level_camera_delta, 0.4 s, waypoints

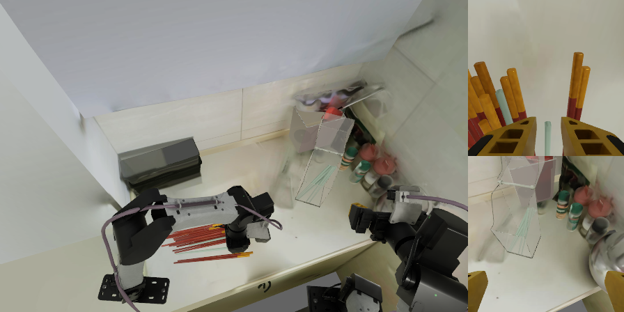R 353 595 253, 5 54 84, 100 1 -6, 94. L 12 842 241, 0 99 -13, 14 -13 -98, 19. Camera 875, 0 83 56, 100 0 0

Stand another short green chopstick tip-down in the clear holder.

R500500500 L483489499517499486510
